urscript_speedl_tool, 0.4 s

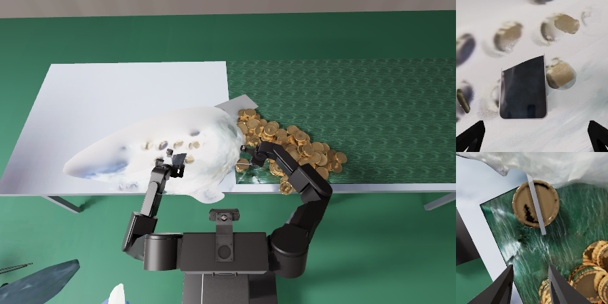R 121 1260 618, -22 97 9, 34 -1 94, 34. L -298 1224 587, 18 75 64, 96 -1 -26, 100. Camera 1392, -1 88 47, 100 2 0

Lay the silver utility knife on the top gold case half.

speedl(in_tool([0.001, 0.000, 0.000, 0.00, 0.00, 0.00]), a=5) # right
rq_move(163) # right
speedl(in_tool([0.000, 0.000, 0.000, 0.00, 0.00, 0.00]), a=5) # left
rq_move(0) # left
